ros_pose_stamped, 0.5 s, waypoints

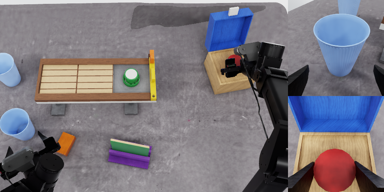R 495 -390 109, 70 10 -71, 15 -99 0, 56. L 252 293 80, 82 44 -38, 47 -88 0, 87. Camera -13 -14 928, 43 -6 -90, -6 -100 4
right_pose: {position: {x: 0.4951, y: -0.3897, z: 0.1087}, orientation: {x: -0.921, y: -0.072, z: -0.382, w: 0.027}}
right_gripper: {position: 0.0556}
left_pose: {position: {x: 0.2518, y: 0.2933, z: 0.0799}, orientation: {x: -0.805, y: -0.201, z: -0.541, w: 0.136}}
left_gripper: {position: 0.0870}

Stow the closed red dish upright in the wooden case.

right_pose: {position: {x: 0.4951, y: -0.3894, z: 0.1084}, orientation: {x: -0.921, y: -0.073, z: -0.383, w: 0.029}}
right_gripper: {position: 0.0721}
left_pose: {position: {x: 0.2512, y: 0.2936, z: 0.0791}, orientation: {x: -0.805, y: -0.200, z: -0.541, w: 0.137}}
left_gripper: {position: 0.0878}
